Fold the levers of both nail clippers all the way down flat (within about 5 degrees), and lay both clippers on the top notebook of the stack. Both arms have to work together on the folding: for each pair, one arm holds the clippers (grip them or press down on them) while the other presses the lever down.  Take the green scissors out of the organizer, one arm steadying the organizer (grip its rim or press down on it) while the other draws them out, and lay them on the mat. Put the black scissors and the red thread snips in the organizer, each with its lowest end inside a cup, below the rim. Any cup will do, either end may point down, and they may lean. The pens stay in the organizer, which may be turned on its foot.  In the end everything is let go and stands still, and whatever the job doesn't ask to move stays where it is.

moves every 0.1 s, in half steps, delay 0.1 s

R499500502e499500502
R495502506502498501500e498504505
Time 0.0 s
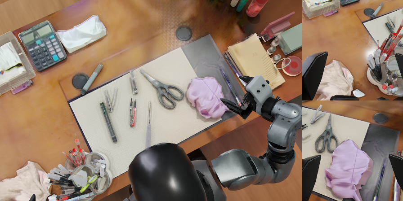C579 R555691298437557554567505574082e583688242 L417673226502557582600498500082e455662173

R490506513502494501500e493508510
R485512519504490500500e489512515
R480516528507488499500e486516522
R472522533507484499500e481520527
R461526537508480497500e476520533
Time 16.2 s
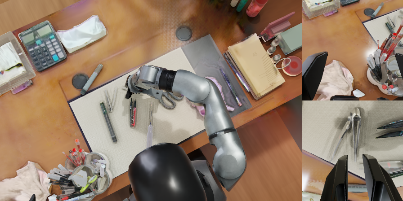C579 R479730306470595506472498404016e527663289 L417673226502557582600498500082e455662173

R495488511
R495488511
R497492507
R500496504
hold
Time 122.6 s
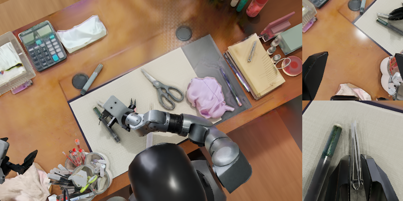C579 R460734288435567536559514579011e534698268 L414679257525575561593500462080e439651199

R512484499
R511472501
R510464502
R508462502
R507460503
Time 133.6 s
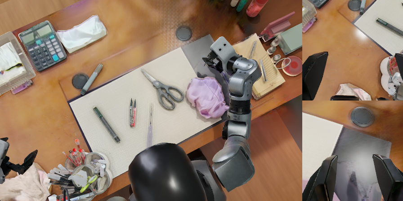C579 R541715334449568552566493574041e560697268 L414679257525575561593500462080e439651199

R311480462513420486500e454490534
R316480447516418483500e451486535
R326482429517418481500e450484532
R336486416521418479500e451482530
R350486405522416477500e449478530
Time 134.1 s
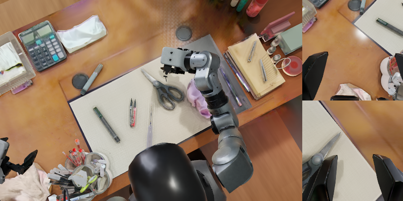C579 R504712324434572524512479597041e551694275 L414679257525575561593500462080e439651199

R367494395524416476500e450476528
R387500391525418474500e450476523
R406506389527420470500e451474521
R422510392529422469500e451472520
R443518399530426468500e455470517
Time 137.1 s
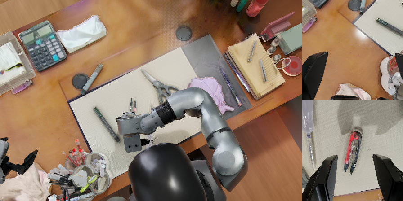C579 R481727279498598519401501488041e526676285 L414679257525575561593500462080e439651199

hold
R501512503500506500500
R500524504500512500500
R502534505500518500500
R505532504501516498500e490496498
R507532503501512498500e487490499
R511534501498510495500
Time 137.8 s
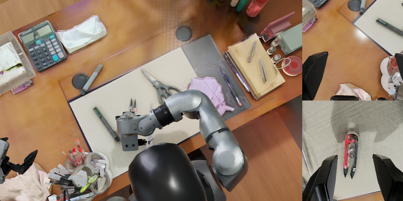C579 R480731280498598521400499497041e525677283 L414679257525575561593500462080e439651199

R512536499497510497500
R509524500499506497460
R509516500499504497460
R506508496499502497473
R506508496497500497484e497494501
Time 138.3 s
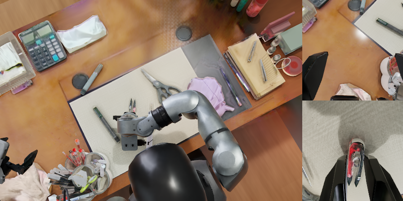C579 R481734280500598520400499501017e524677283 L414679257525575561593500462080e439651199

R508508497497500497484
R508508497497500497484
R508496497
R508482497
R505472498
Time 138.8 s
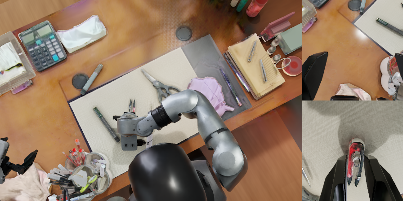C579 R481734280500598520400500501017e523675283 L414679257525575561593500462080e439651199

R497462501
R495458502e491452511
R497458503e489446510
R502464501
R503476497
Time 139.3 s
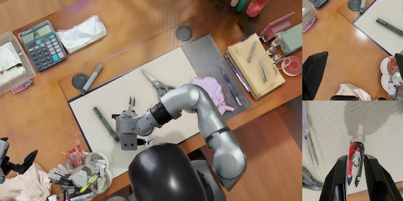C579 R481727280501598520400501501017e522669285 L414679257525575561593500462080e439651199

R500482500
R497488503e497482503
R496490505e496484500
R498494505
R500496504
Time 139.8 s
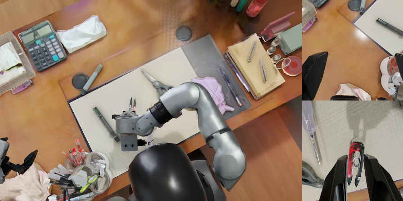C579 R482725279501598519400501501017e522666286 L414679257525575561593500462081e439651199

R498494505
R496494505
R497498503
R499500502
hold
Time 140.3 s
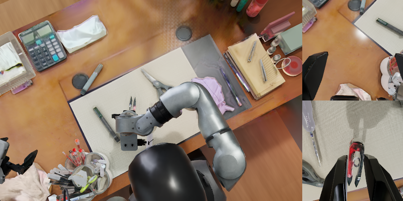C579 R482724280501598519400501501017e522665286 L414679257525575561593500462081e439651199

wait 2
R498500495497502501490e500502500
R495502482487504500490e500506500
R487504461469510501490e501512498
R479504435449514505490e502520496
R468496415432520509490e502526495
R457482401419522514490e502530495
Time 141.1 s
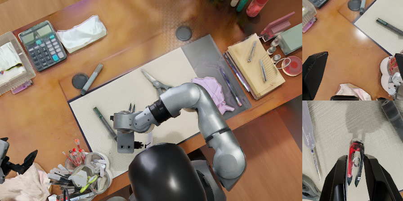C579 R480725273501600500400501508017e522667285 L414679257525575561593500462081e439651199

R443460393408524518490e502532492
R431434396401528525490e502534490
R421408409397532532490e504534491
R417388431397534537490e507532490
R421374457401534538490e505530489
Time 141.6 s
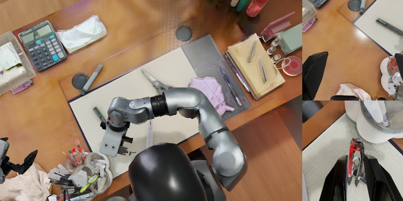C579 R467715253480577440405499530017e523674284 L414679257525575561593500462081e439651199

R428372485410534538490e504526491
R440382506422532535490e504522491
R456404515440526530490e503518493
R473434512460516521490e502512495
R487462505479508512490e502506496
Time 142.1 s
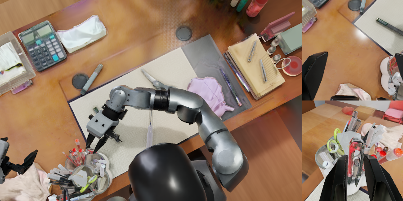C579 R454694252449528419415501553017e524679282 L414679257525575561593500462081e439651199

R496482498490502507490
R501490494494500504490
R502490492495498502490
R502490492
R501492494
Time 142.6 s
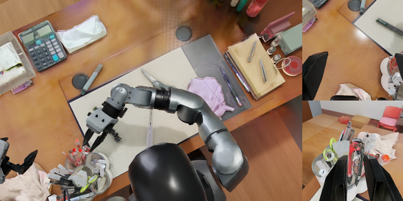C579 R453691253446522419417501556017e524680282 L414679257525575561593500462081e439651199

R501494494
R500496496
hold
hold
hold
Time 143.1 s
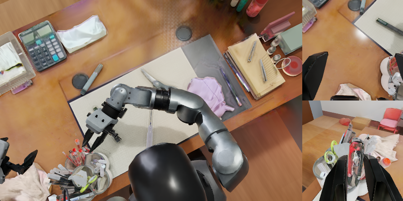C579 R453690253446521418417502555017e524680282 L414679257525575561593500462081e439651199

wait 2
R502508495493510506490
R505516489489520510490
R507520484484526515490
R508518482486526516490
R505524485493516510490
R501528489502506505490
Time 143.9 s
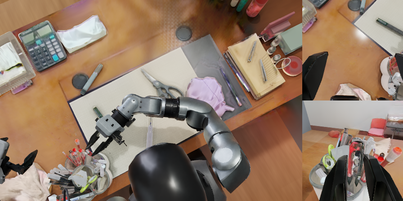C579 R454694250433507426426503567017e532689279 L414679257525575561593500462081e439651199

R495534496
R496542494
R498542495
R501536494
R501534494
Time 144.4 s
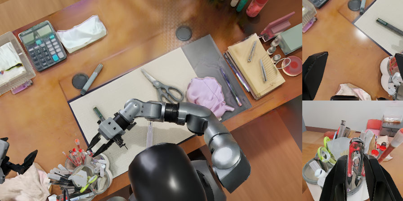C579 R453700250431506428428502570017e532692276 L414679257525575561593500462081e439651199

R502536492
R500540491
R500542491
R499544493
R501536494
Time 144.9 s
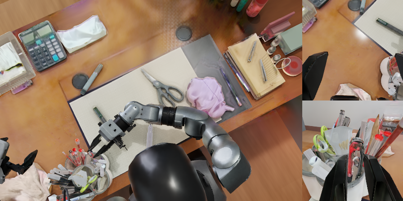C579 R453706249431506428428501570017e530693273 L414679257525575561593500462081e439651199

R502526495503498499514
R504516495503498499511
R505512494502498496509
R503508493
R503508493
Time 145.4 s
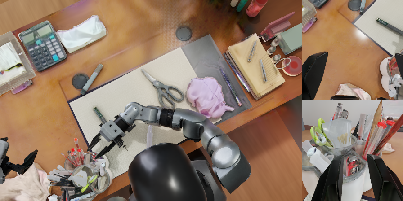C579 R453709249430506428428501570027e529694272 L414679257525575561593500462081e439651199

R503508493
R510506502
R516502509
R518496515
R517494516
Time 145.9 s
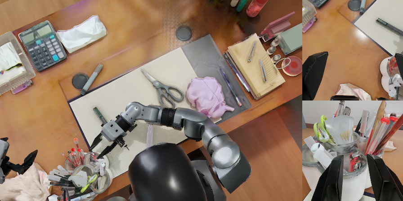C579 R454710250431508428428501569027e530694272 L414679257525575561593500462081e439651199

R514490517
R513490515
R509492513
R508490512499502502473
R508490512499502502473
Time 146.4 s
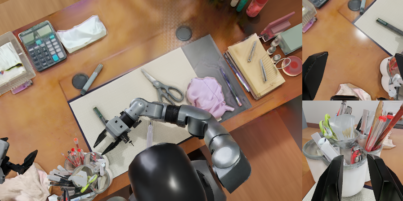C579 R457709252432508427427501568021e533694274 L414679257525575561593500462081e439651199

R508490512499502502486
R506490511
R506490511
R507492510
R507492510
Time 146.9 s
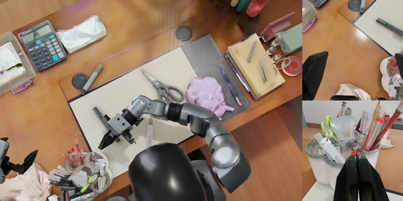C579 R459708254432508428427501569000e535693275 L414679257525575561593500462081e439651199

R505492509
R504492511
R504492511
R506490511
R507490510
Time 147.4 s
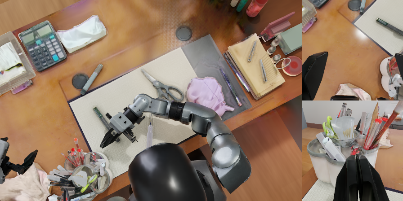C579 R460708255432508427427501569000e536693275 L414679257525575561593500462081e439651199

R505490509
R504492511
R504492511
R504494511
R501494507
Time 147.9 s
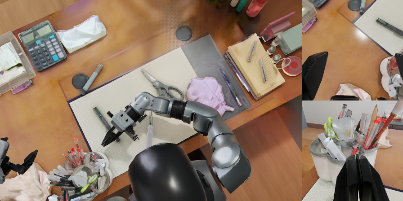C579 R461707256432508427427501569000e537693276 L414679257525575561593500462081e439651199

R500494504
R500494504
R500494504
R500496504
hold
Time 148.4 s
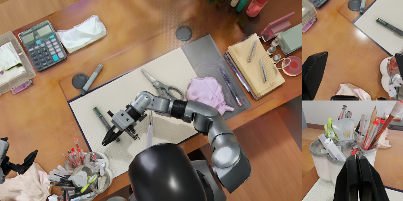C579 R462706257431507428427501569000e537693276 L414679257525575561593500462081e439651199

hold
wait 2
R506504492504502495500
R513508482511504490500
R518512471516504485500
R518514466516502483500
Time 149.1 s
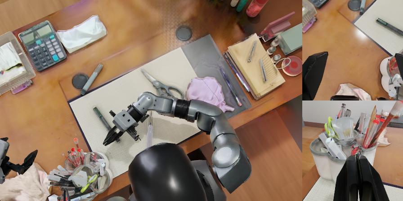C579 R463706256430511430429501571000e540692277 L414679257525575561593500462081e439651199

R514512465516502485500
R514512465515502487500
R515512463515502487500
R516512465515504487500
R511510476510502492500
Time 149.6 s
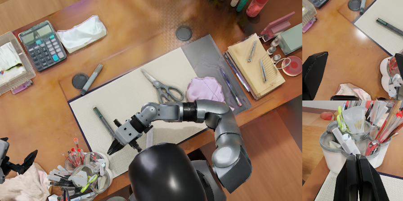C579 R466708250430524433431501572000e545691279 L414679257525575561593500462081e439651199

R506508477507502494500
R504508473505502494500
R502508466505502494500
R503508464507502494500
R501508463506502496500
